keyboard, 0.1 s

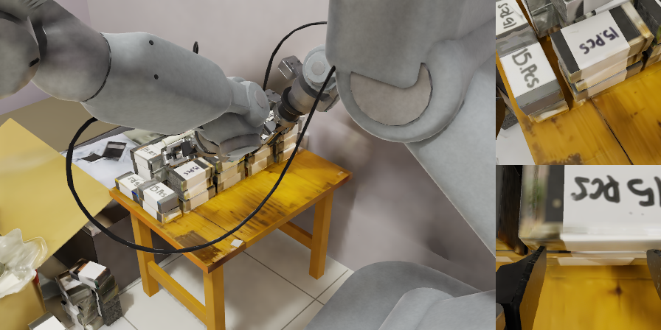R 33 603 1006, -38 85 37, 70 0 71, 56. L -98 513 803, -25 72 65, 93 0 36, 100. Camera 679, 0 55 84, 100 0 0

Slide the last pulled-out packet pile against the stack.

R> d7 r8 s7 i2 j2 x1
